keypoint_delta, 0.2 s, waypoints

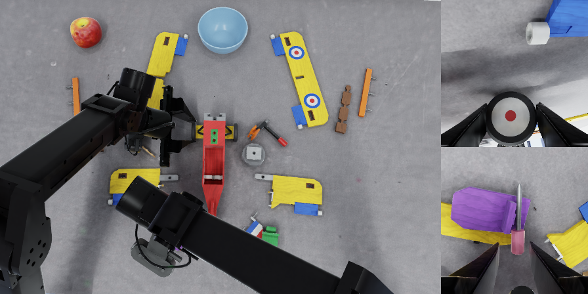R -97 723 101, -16 97 18, -82 -23 53, 29. L -62 742 290, 64 76 12, 3 -18 98, 44. Camera 766, 0 95 32, 100 0 0

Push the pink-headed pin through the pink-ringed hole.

R497512505498500504506502500 L499501500501501490501497512
